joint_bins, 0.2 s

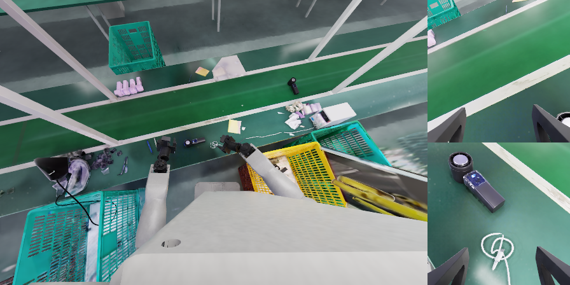R joints 5 -26 34 95 3 -15 27, 436 5 135, 42 70 -57, 89 -45 10, 62. L joints -30 10 8 -107 -6 9 6, 441 336 197, 93 2 -38, -8 -96 -27, 61. Torso joints -109. Base. Camera 162 58 919, 33 -1 -94, 0 -100 1

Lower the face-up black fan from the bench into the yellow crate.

110 128 144 121 143 124 141 179 128 128 128 128 128 128 128 177 128 128 128 128
